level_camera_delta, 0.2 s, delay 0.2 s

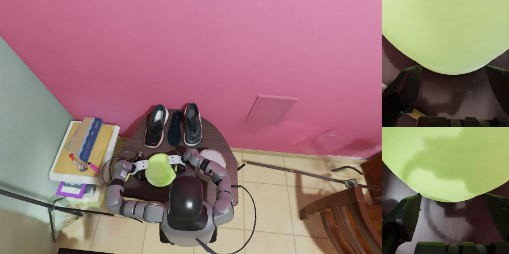R -61 1161 391, -52 85 -8, -18 -1 98, 80. L -231 1160 358, 52 85 12, 19 2 -98, 80. Camera 1205, 2 87 49, 100 -2 0

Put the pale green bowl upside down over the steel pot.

R540419497500499507499 L578424511501512492499
